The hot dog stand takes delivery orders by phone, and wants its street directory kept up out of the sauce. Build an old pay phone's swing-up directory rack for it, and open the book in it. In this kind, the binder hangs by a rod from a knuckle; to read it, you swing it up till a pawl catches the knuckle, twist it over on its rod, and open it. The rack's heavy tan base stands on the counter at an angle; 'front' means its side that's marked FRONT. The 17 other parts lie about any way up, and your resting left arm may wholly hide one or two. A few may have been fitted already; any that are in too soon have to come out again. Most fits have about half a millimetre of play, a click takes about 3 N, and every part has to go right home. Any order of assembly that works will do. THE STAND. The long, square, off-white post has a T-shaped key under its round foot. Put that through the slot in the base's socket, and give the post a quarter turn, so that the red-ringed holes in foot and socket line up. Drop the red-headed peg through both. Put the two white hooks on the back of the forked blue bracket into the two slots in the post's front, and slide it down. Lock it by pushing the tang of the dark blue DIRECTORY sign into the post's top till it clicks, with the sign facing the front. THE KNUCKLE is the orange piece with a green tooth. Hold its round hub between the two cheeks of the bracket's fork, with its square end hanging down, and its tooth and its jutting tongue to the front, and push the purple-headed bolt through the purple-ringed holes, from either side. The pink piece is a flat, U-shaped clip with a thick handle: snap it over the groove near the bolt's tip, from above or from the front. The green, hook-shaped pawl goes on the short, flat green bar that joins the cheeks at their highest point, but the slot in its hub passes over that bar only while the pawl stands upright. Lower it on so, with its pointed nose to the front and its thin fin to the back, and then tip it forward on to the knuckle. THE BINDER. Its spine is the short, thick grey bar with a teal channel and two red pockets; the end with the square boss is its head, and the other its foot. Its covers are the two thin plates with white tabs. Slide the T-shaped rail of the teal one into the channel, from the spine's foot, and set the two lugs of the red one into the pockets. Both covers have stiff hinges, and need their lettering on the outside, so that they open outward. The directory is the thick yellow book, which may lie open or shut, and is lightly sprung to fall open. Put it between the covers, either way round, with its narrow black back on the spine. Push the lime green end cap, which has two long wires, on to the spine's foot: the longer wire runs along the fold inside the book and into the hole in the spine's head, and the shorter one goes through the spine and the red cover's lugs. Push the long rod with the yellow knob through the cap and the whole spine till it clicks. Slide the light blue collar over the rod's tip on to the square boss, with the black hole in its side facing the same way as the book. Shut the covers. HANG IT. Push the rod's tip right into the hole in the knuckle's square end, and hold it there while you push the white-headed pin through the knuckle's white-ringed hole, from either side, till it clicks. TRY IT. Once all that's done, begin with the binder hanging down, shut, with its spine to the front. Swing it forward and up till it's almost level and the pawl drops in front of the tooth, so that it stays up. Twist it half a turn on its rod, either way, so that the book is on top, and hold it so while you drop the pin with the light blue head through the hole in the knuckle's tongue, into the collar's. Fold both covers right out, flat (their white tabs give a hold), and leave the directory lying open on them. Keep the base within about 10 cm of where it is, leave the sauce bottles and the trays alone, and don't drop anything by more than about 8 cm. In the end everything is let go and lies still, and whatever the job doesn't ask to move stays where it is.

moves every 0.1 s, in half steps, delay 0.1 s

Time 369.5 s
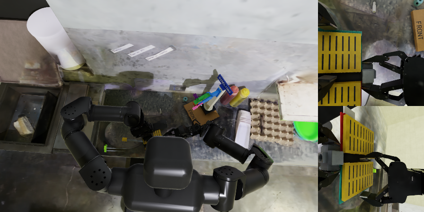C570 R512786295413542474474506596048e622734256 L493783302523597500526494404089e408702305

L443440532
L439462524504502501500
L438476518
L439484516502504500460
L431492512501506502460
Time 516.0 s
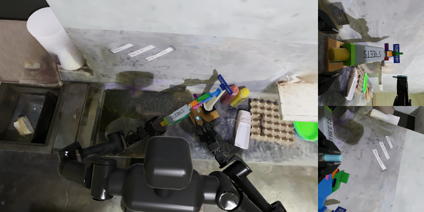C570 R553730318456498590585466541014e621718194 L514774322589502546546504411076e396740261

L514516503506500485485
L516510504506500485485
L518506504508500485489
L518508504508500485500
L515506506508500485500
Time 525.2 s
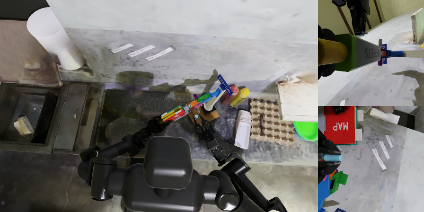C570 R552730321456498590585467540014e623721199 L518745322572442537454499589032e415756262

R468498546504498499490e519532575
R468498546505498497490e520524579
R473500545503498495490e518514578
R478502540502498490490e518506572
R483502535502500490490e514498561
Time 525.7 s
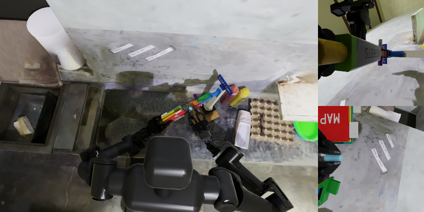C570 R545731332456497590584464540014e627727216 L518745322572442537454499589032e415756262

R490502526502500490490e512496546
R494500517501500494490e508496529
R500500508e503498511
hold
hold
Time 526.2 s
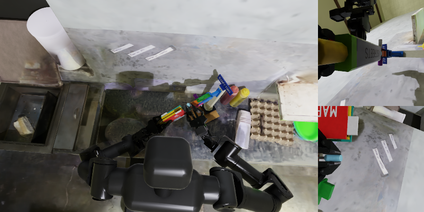C570 R543732337456498590583460539014e629727225 L518745322572442537454499589032e415756262

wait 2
R502504500
R504506501498500500490
R506510501496502499490
R504506501
R502504500
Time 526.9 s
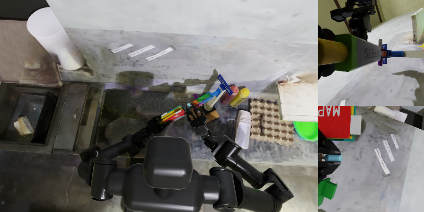C570 R544733337457500590583460539014e629727225 L518745322572442537454499589032e415756262

R502506500
R503508503
R503512503
R502508500
hold
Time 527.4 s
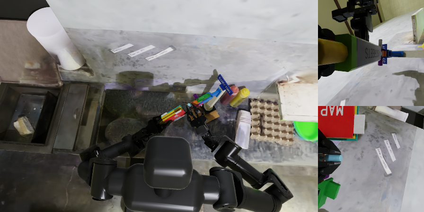C570 R545735337457500590583460539014e629727225 L518745322572442537454499589032e415756262

hold
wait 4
R502504500
R503506503
R503508503
R502508500
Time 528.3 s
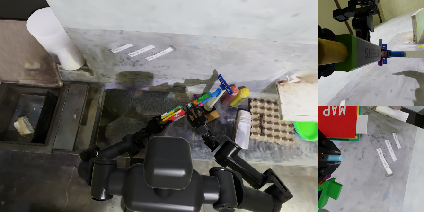C570 R545736338457500590583460539014e629727224 L518745322572442537454499589032e415756262

R502508500
R504508501
R502504500
hold
hold
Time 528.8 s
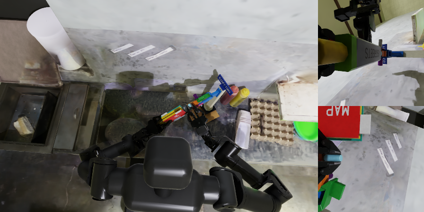C570 R545737338457500590583460539014e629728224 L518745322572442537454499589032e415756262

hold
hold
hold
R500500502500500500514
R500500502500500500511
R500500500500500500509
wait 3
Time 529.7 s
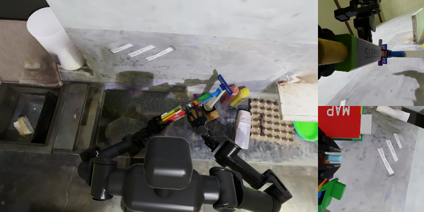C570 R545737338457500590583460539024e628728224 L518745322572442537454499589032e415756262

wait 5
R500500498e500500498
R502498492499498504500e498500489
R506496485501496506500e495500476
R510496478500496510500e490502463
R517500473499498512500e489500450
R525500465499498512500e487494441
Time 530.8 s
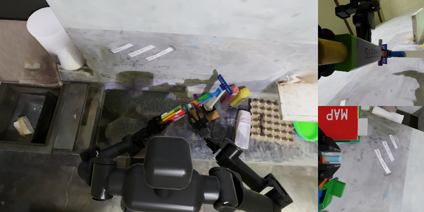C570 R546735334454497589584465542024e627727218 L518745322572442537454499589032e415756262

R531502458498496510500e485486433
R536502453499498506500e485476426
R542502446499498504500e483466424
R541504440500496502500e483456424
R542504438499496498500e484448428
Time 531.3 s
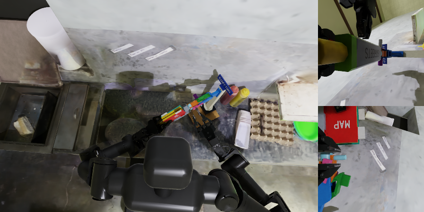C570 R553733322450492587584470545024e624722202 L518745322572442537454499589032e415756262

R540506438498496493500e483440434
R534504436496494491500e485436443
R527504439497492489500e487436452
R521504445497492489500e489440462
R517504455496494491500e490448473
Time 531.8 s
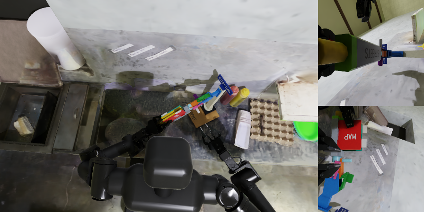C570 R561733306444496583579466551024e620708188 L518745322572442537454499589032e415756262

R512504466496494493500e492460482
R507504479497496495500e495476488
R506504493e497490495
R502504499
hold
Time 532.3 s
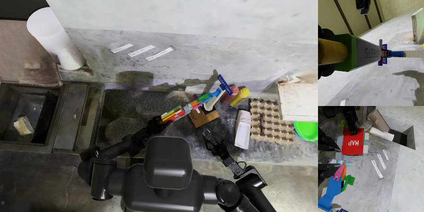C570 R562733301441499581575463555024e619701184 L518745322572442537454499589032e415756262

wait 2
L502506500501500496490
L502512500504500493490
L504514501504500493490
L504514501504500493490
L503514503504500493490
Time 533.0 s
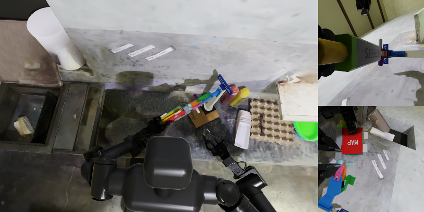C570 R563733301441500581575463555024e619701184 L518747322570438536454499589032e420758262

L504514501504500493490
L502508500501500496530
L502504500500500498530
L502502500500500500526
L504506501500500502509
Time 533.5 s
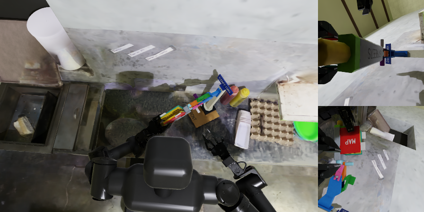C570 R563733301441500581575463555024e619701184 L518748322566433534454499589056e425760262

L504506501
L503506503
L504506501
L502504500
hold
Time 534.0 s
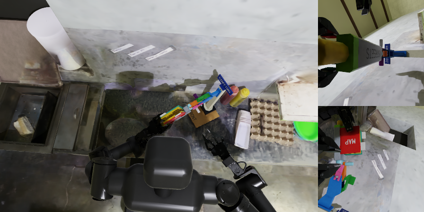C570 R563733301441500581575463555024e619701184 L518749322567434534454499589060e423760262

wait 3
L480500487492500515500
L459500476483498529500
L437500470481498535500
L441496465484500533500
L454486470494506534460
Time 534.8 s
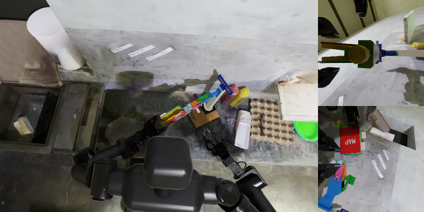C570 R563733301441500581575463555024e619701184 L511749318577452542453500588060e405750258

L465482475502512535460
L478470482506514534460
L483466484508514535469
L489458485509514533480
L495456488508514535493
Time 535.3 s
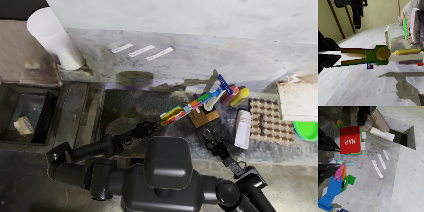C570 R563733301441500581575463555024e619701184 L505744313592478533464486592003e386728259

L504454491508516535500
L512454495509516533500
L521454499509514533500
L526456502510514533500
L521466505508510525500
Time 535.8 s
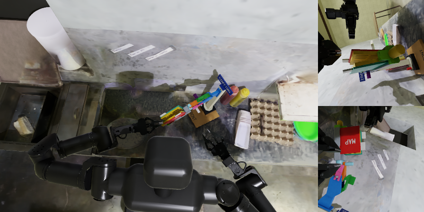C570 R563733301441500581575463555024e619701184 L509735311598506519483475595000e380712263

L517476508506506516500
L516484504504506509500
L516484502504504507500
L514488503504504507500
L514486501504506507500
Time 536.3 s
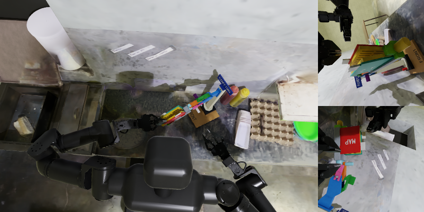C570 R563733301441500581575463555024e619701184 L513732313597519515492470595000e381711267

L514488503502504507500
L508490500
L502492499
hold
hold
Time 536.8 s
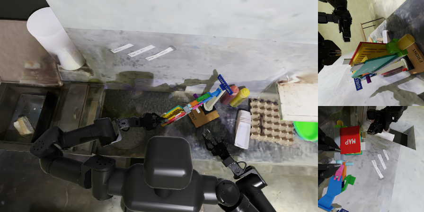C570 R563733301441500581575463555024e619701184 L515730313597522513495468595000e383713270

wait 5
L505516505
L510530511498502500500
L514536512495502497500
L512536511495502497500
L497524520
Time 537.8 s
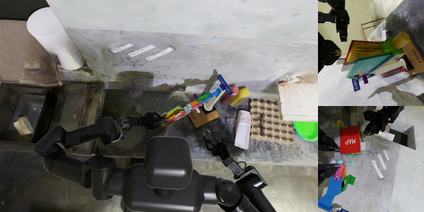C570 R563733301441500581575463555024e619701184 L516735315597522511496469595000e385716271

L482508531
L475500537
L470500540
L474508541
L482514539
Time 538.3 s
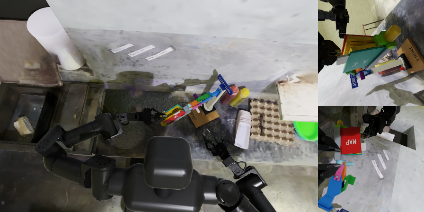C570 R563733301441500581575463555024e619701184 L513736322597521509497470595000e385717272

L488514534
L492514533
L490514535
L487514536
L485514537
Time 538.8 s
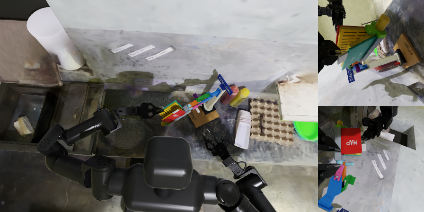C570 R563733301441500581575463555024e619701184 L509739330597521510497470595000e386718273

L487516538
L492520533
L497522528
L500522527
L502524527
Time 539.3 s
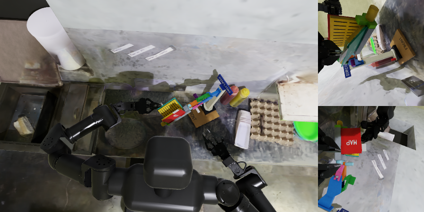C570 R563733301441500581575463555024e619701184 L506743338597521510497470595000e389721275

L504534534
L509546539
L513554538
L518556535
L515542522
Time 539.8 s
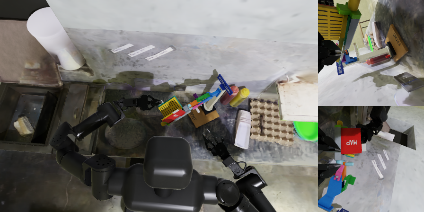C570 R563733301441500581575463555024e619701184 L508752346597521510496469595000e394728279

L512528511
L510520509
L511522507
L511520505
L511522505
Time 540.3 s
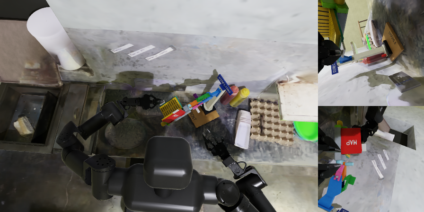C570 R563733301441500581575463555024e619701184 L510759350597521511496470595000e399732281

L508514502
L504508499
L493480494
L482454488
L477440484508510510500
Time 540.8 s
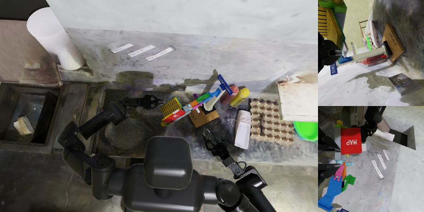C570 R563733301441500581575463555024e619701184 L511758349597521510497471596000e399732282

L481440483516518518500
L492434482520522519500
L496436481520522519500
L506438477522522522500
L510440476522522522500
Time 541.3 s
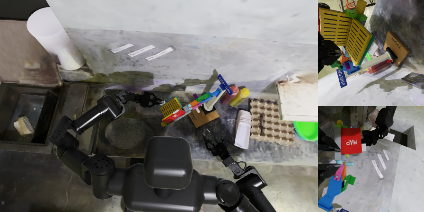C570 R563733301441500581575463555024e619701184 L509742343594535496519460590000e395722285

L519442472520524519500
L526448469518524519500
L538452464518526519500
L539458464520526519500
L534472471515520514500
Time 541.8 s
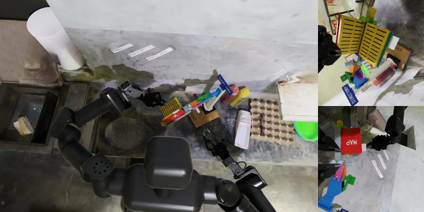C570 R563733301441500581575463555024e619701184 L514730335583554484545452575000e399715294

L525484481511512507500
L517494488507508506500
L515494489505508505500
L515494489505506505500
L515496489505506505500
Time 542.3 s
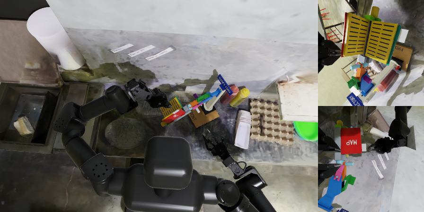C570 R563733301441500581575463555024e619701184 L519726331577561481555450566000e404712299

L515496487503508505500
L510498492
L506500499
hold
hold
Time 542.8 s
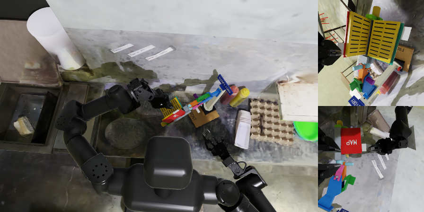C570 R563733301441500581575463555024e619701184 L521726329575563480559450564000e406711301

hold
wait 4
L505514503
L511528505
L514538503
L514538503498498500500
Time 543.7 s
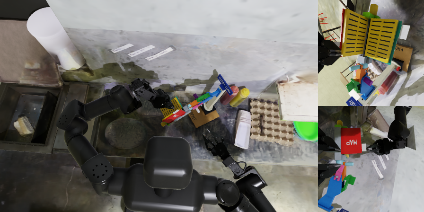C570 R563733301441500581575463555024e619701184 L523729330575563480559450563000e407712302

L513520489
L511502472
L511492462
L509490463
L515494464
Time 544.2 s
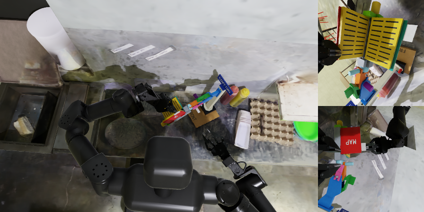C570 R563733301441500581575463555024e619701184 L526732326575563480558450564000e408714302

L521498464
L528500459
L531500456
L526504461
L523510464
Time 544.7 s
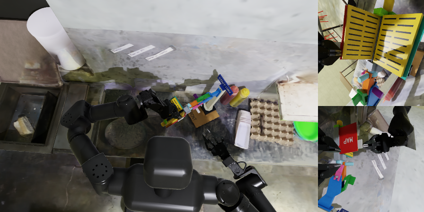C570 R563733301441500581575463555024e619701184 L532732317575563481558450565000e410714304

L522512468
L520512468
L521516472
L523520473
L523524473
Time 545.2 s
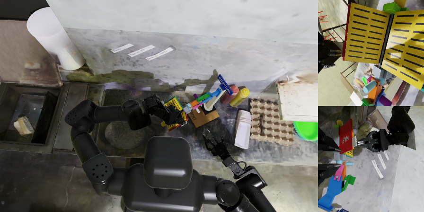C570 R563733301441500581575463555024e619701184 L537735311575563481558450564000e414715306

L521524474
L529534472
L537544468
L531542473e522504510
L522536485e515496508
